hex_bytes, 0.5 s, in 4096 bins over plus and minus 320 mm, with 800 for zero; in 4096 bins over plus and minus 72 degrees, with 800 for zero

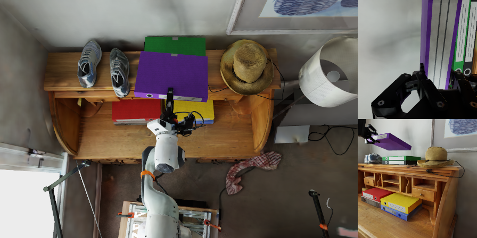R -37 997 372, 5 22 97, -6 97 -22, 39. Camera 1794, 0 97 25, 100 0 0

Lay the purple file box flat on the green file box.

8169619C38777C17E4FFB
